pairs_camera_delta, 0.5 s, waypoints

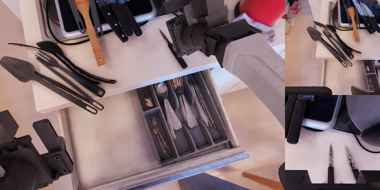R 112 -146 625, -30 -32 90, 87 -48 12, 28. L -185 100 384, -21 -48 85, 96 -28 8, 74. Camera 792, 0 -25 -97

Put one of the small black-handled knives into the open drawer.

R: position x=+1 y=+19 z=+38 rotation rx=-3.9 ry=+1.7 rz=-0.6 grip=+2 | L: position x=+0 y=+0 z=+0
